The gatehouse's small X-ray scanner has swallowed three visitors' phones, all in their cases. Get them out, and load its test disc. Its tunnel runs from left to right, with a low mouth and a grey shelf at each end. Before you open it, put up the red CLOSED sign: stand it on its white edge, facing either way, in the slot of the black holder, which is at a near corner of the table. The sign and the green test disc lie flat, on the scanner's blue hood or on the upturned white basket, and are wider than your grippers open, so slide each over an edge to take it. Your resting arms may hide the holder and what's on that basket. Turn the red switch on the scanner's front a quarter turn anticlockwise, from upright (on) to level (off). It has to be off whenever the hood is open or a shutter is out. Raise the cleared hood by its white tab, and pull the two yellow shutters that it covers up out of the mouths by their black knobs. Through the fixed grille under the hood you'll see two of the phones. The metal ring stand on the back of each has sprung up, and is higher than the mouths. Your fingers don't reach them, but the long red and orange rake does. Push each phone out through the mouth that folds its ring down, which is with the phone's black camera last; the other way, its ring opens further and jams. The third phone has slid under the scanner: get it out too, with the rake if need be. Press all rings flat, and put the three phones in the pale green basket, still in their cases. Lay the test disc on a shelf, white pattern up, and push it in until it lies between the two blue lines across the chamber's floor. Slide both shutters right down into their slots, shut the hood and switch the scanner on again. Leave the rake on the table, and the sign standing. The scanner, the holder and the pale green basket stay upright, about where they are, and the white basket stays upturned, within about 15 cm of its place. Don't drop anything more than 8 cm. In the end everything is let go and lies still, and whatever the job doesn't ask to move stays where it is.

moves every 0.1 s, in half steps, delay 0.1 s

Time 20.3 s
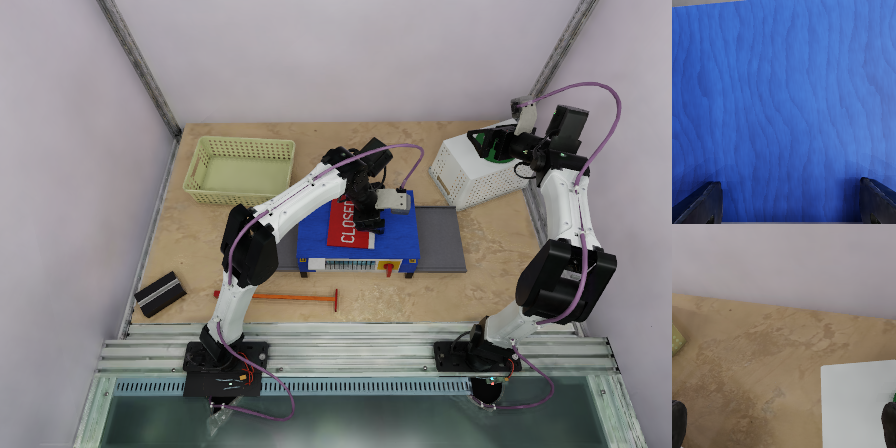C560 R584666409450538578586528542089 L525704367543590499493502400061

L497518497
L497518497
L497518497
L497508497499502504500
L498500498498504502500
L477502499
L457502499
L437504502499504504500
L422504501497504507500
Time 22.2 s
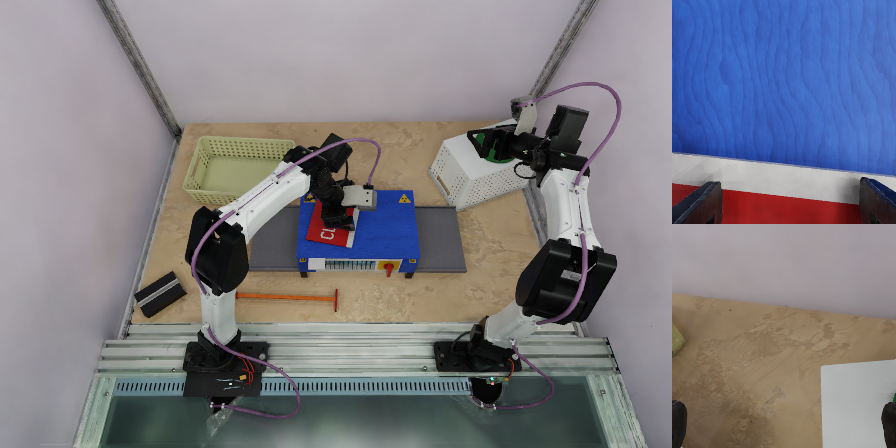C560 R584666409450538578586528542089 L506702369547588500492504400061

L445516494495502515500
L443516494493500514500
L439516495493500514500
L441516495493500514500
L441516495493500514500
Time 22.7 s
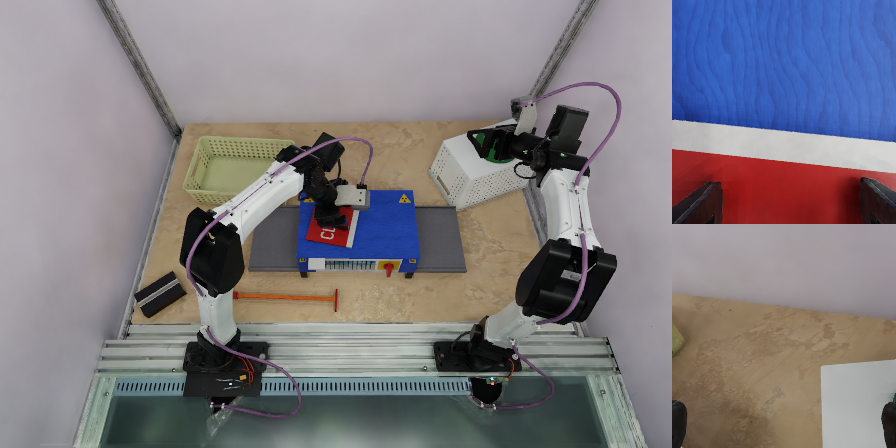C560 R584666409450538578586528542089 L503702369547588500492504400061

L447516493493500514500
L453516492493500514500
L457516491493500514500
L459516491493500514500
L459516491493500514500
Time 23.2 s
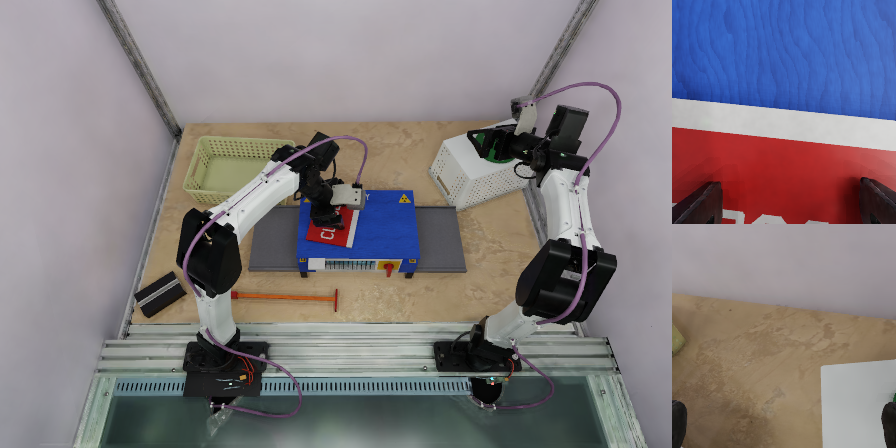C560 R584666409450538578586528542089 L501702370546589500493504400061

L461516492493500514500
L463516492493500514500
L469516491492502512500
L473516490492502512500
L477516491494500510500
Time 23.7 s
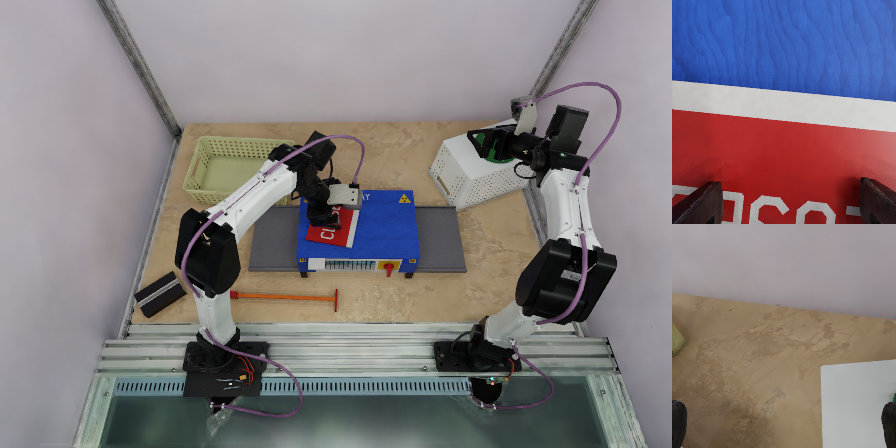C560 R584666409450538578586528542089 L498702370545589500492504400061

L484514491494500510500
L484514491494500510500
L484514491494500510500
L484514491494500510500
L484514491494500510500
L484514491494500510500
L484514491494500510500
L484514491494500510500
L484514491494500510500
L484514491494500510500
L503514493492498510500
L521512495492496510500
L529508491490498510500
L535502492492498508500
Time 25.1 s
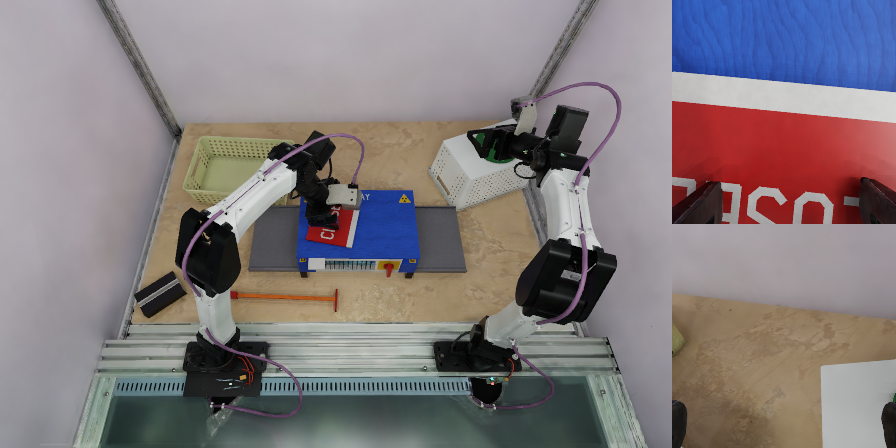C560 R584666409450538578586528542089 L497703370542591499492503400061

L532486489493500504500
L532472487492500500500
L531446493495500495500
L530420504500498490500
L530426506503498485500
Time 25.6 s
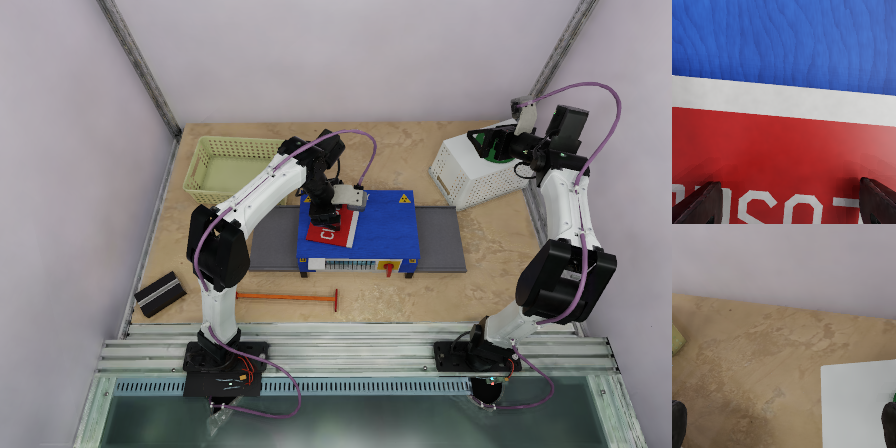C560 R584666409450538578586528542089 L498701369534594496491499400061

L529444502503498485500
L526470496499498488500
L526472498499498486500
L529472502501498485500
L531470503502498483500
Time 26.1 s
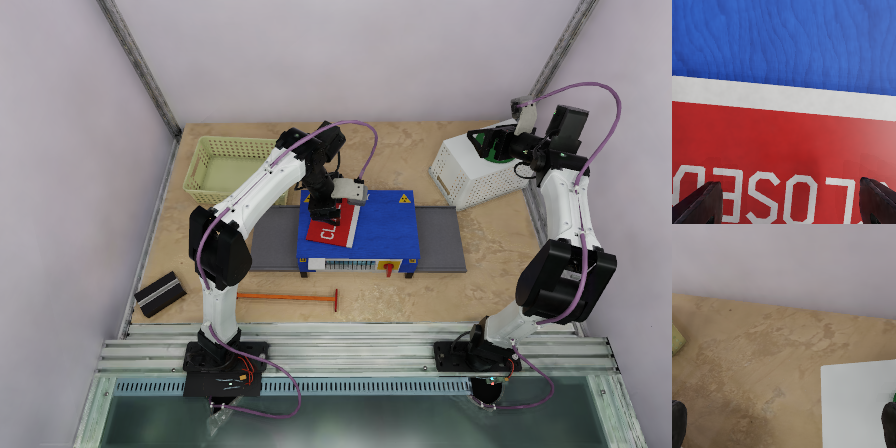C560 R584666409450538578586528542089 L498697369534594496492499400061

L530472504503498485500
L527478502501500485500
L523484503502500489500
L515490503502500491500
L509498504
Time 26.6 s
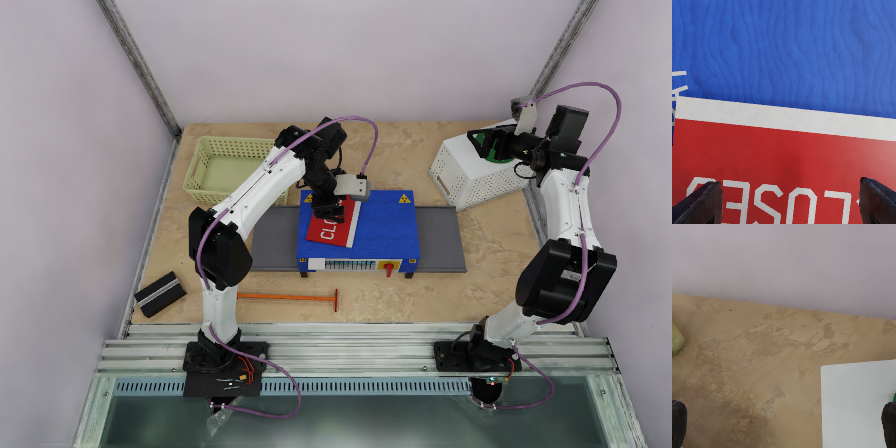C560 R584666409450538578586528542089 L501693369539592497493500400061

L503500503
hold
L496504499
L496504499
L495504497
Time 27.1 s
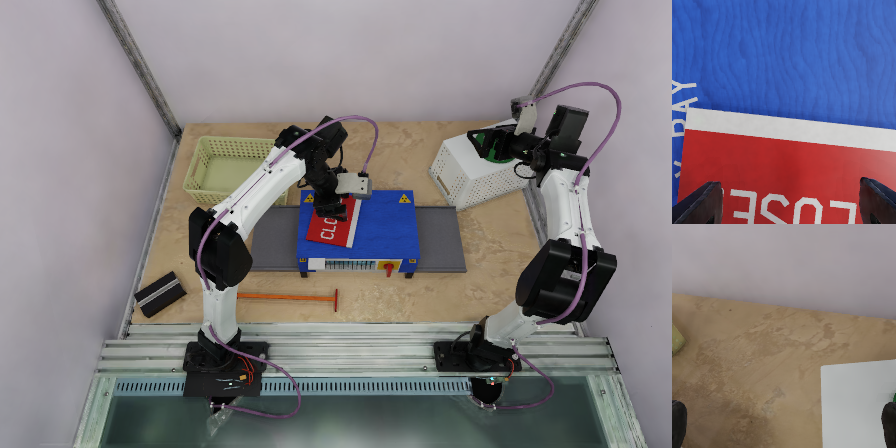C560 R584666409450538578586528542089 L502693370541591498493501400061

L495504497
L495504497
L496502499
hold
hold
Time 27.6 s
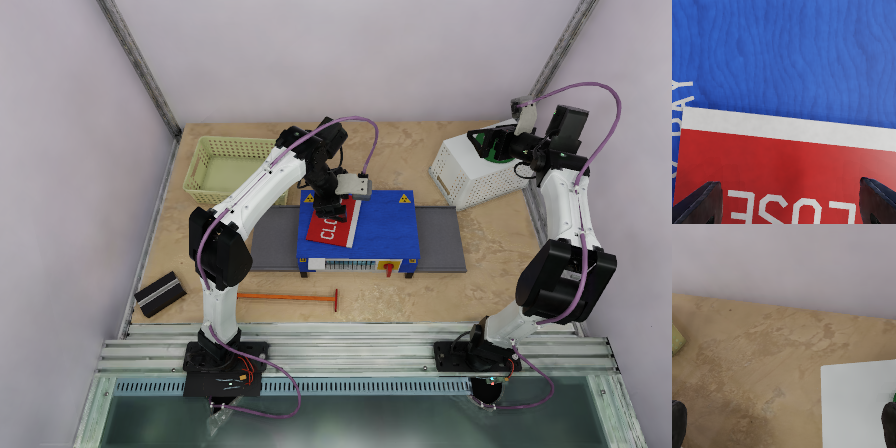C560 R584666409450538578586528542089 L502693369541591497493500400061

hold
L527506500
L556512502504500499500
L577516503
L574518512
L549530518
L523536519504494501500
L510538516504496501500
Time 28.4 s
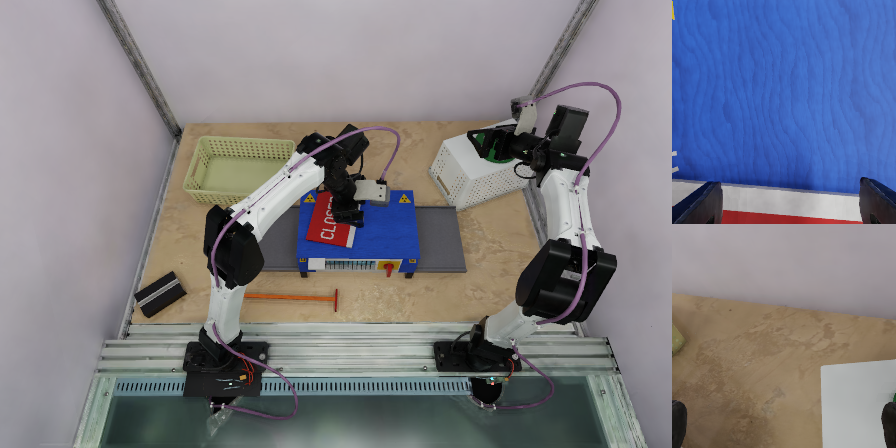C560 R584666409450538578586528542089 L513697368542591497491501400061

L507538511
L507530511
L506524509504498501500
L504520507
L503516505502498502500
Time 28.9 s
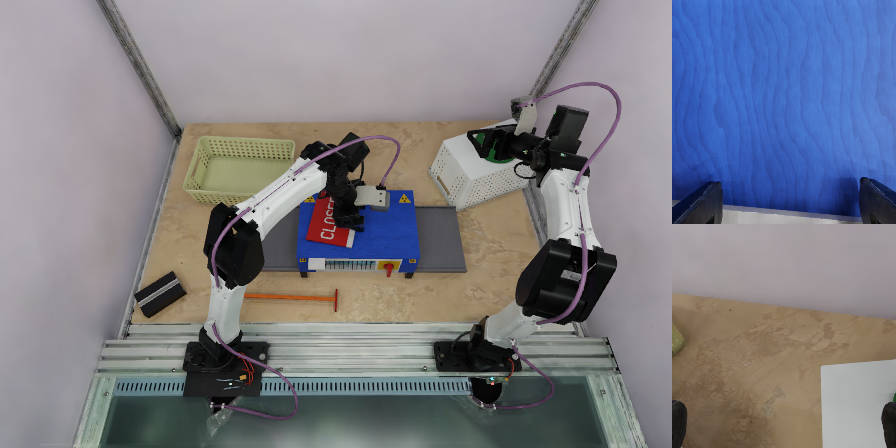C560 R584666409450538578586528542089 L513703368541591496491500400061

L498518502
L494520501
L494520501
L494520501
L494520501497498507500
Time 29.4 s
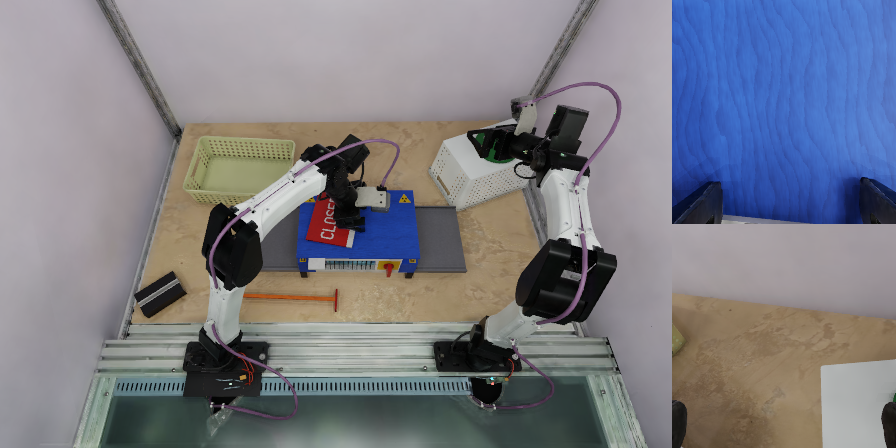C560 R584666409450538578586528542089 L514704369543590498491502400061

L494520501497498507500
L494520501497498507500
L494518501497498507500
L494518501497498507500
L494518501497498507500
L496518501497500507500
L496518501
L496516501
L496516501
L496516501
L496516501
L496516501
L496516501
L496516501
L496516501
L496510501499502504500
L494504499
L476506501
L458506503
L441506503
L427506502499502506500
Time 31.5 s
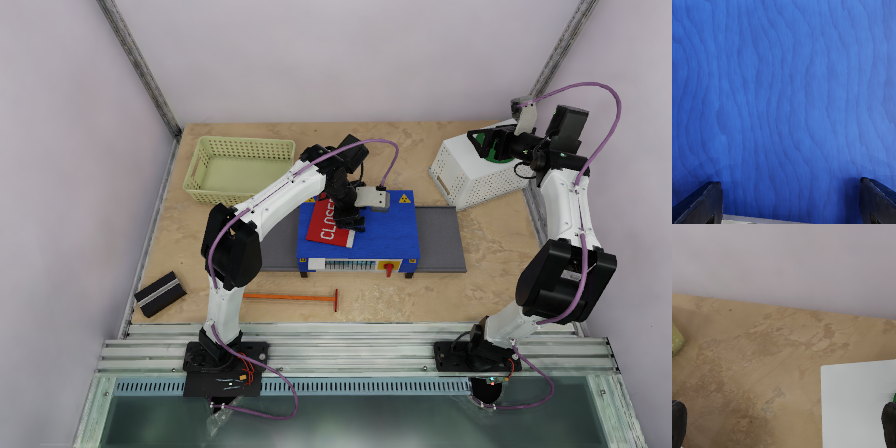C560 R584666409450538578586528542089 L514704369544590498492502400061

L429506504500502510500
L422508501499500513500
L426508498495498515500
L423508497495498515500
L429510495496498517500
